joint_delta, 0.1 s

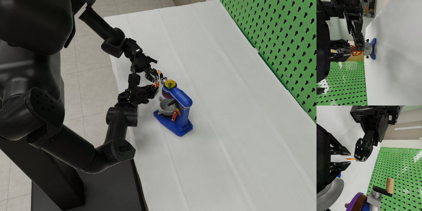R joints -30 -10 85 -81 -37 4 -42, 426 174 88, 81 51 -29, 57 -81 15, 19. L joints -45 67 -94 -87 -120 31 29, 432 196 138, 41 -87 -27, 90 43 -2, 17. Camera 242 -662 1050, 14 60 -79, 97 -23 0

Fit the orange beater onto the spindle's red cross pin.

R498509497514498496506501 L500500500500500500500487
